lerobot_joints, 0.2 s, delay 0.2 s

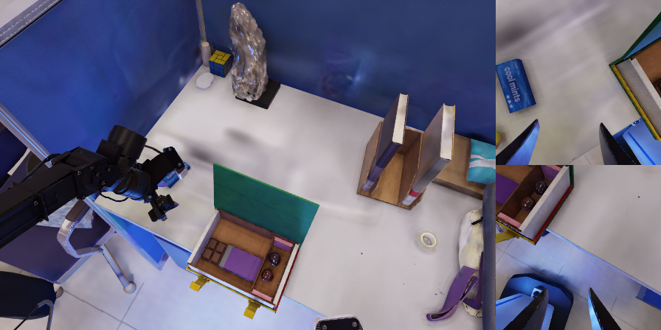R joints 27 44 34 -42 7 7, 210 -207 102, 55 19 -82, 33 -95 0, 40. L joints -8 107 85 -42 13 29, 430 180 85, 31 -33 -89, -68 -73 3, 61. Camera 166 -77 747, 50 13 -86, 24 -97 0
{"right_j1.pos": 27.1, "right_j2.pos": 44.1, "right_j3.pos": 33.5, "right_j4.pos": -42.2, "right_j5.pos": 6.9, "right_j6.pos": 7.4, "right_grip.pos": 46, "left_j1.pos": -7.8, "left_j2.pos": 107.2, "left_j3.pos": 84.7, "left_j4.pos": -42.2, "left_j5.pos": 13.1, "left_j6.pos": 29.3, "left_grip.pos": 70}

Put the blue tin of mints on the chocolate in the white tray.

{"right_j1.pos": 27.1, "right_j2.pos": 44.1, "right_j3.pos": 33.5, "right_j4.pos": -42.2, "right_j5.pos": 6.9, "right_j6.pos": 7.4, "right_grip.pos": 46, "left_j1.pos": -3.6, "left_j2.pos": 114.8, "left_j3.pos": 95.7, "left_j4.pos": -43.4, "left_j5.pos": 5.9, "left_j6.pos": 17.3, "left_grip.pos": 70}
